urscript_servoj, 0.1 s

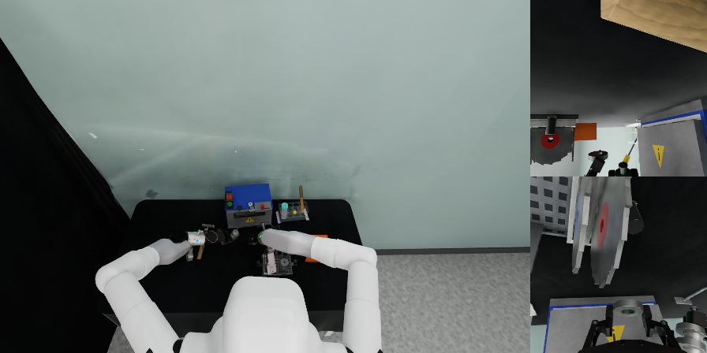R joints 84 17 -105 -77 -52 -25 37, 525 56 93, 41 33 -85, -39 91 16, 35. L joints -81 48 121 -66 101 21 40, 527 166 100, 32 -83 -45, 93 36 0, 19. Camera -103 12 1194, 69 0 -73, 3 -100 2
servoj([1.4595, 0.2911, -1.8250, -1.3401, -0.9004, -0.4446, 0.6416]) # right
rq_move(126) # right
servoj([-1.4067, 0.8420, 2.1156, -1.1462, 1.7584, 0.3645, 0.7050]) # left
rq_move(186) # left

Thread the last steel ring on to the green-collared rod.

servoj([1.5041, 0.3967, -1.7188, -1.3856, -0.9298, -0.5631, 0.4435]) # right
rq_move(255) # right
rq_move(255) # left
